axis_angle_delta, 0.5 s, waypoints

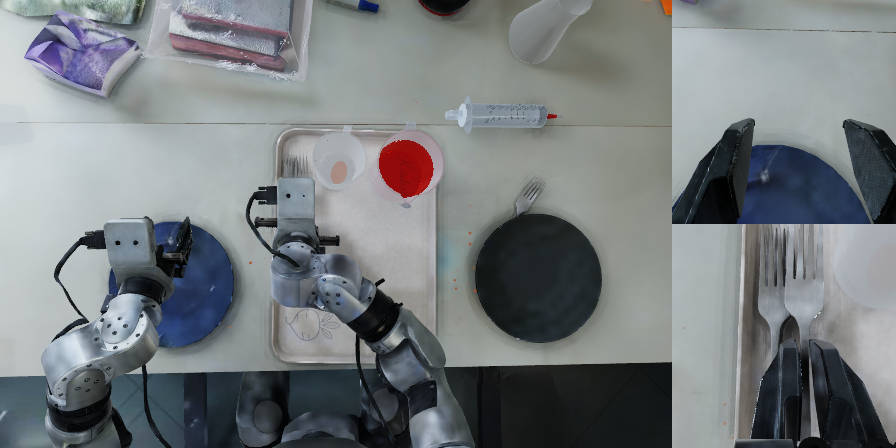R 366 2 38, 57 -5 -82, -7 -100 1, 5. L 346 188 108, 76 -6 -65, -7 -100 1, 49. Camera 301 -15 722, 5 -5 -100, -6 -100 5

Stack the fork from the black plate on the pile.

right position: 0.1 1.5 -0.1; rotation: 0.59 -0.14 0.79 0.8; gripper: 0.0
left position: 0.0 0.0 0.0; rotation: 0.25 0.67 -0.70 0.1; gripper: 5.0
